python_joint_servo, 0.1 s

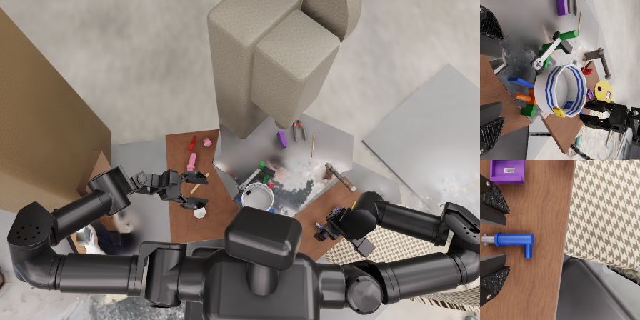R joints 73 -104 -43 -140 79 -55 34, 195 -266 29, 4 4 -100, -75 66 0, 36. L joints -7 105 -39 -129 53 -11 -36, 279 181 182, 8 -82 -57, -100 -9 0, 54. Camera 20 58 1302, 32 1 -95, 6 -100 1
right.servo_j([1.274, -1.814, -0.752, -2.450, 1.379, -0.960, 0.601])
right.gripper.move(0.036)
left.servo_j([-0.114, 1.839, -0.675, -2.256, 0.917, -0.198, -0.635])
left.gripper.move(0.054)

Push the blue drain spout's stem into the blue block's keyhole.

right.servo_j([1.298, -1.833, -0.744, -2.433, 1.398, -0.934, 0.595])
right.gripper.move(0.035)
left.gripper.move(0.055)
